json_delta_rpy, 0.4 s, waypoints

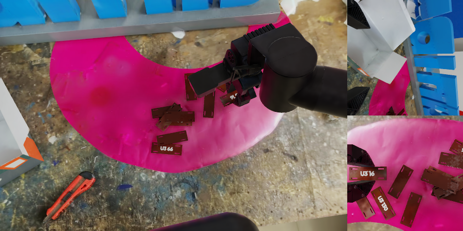R 421 -193 48, 0 -1 -100, 96 28 0, 27. L 262 446 297, 75 -31 -58, -38 -93 1, 103. Camera 148 -23 850, 29 -1 -96, -14 -99 -4

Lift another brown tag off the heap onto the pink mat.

{"right": {"position": {"x": -0.3, "y": -3.7, "z": -5.0}, "rotation": {"roll": 0.1, "pitch": 0.0, "yaw": 0.0}, "grip": 0.16}}
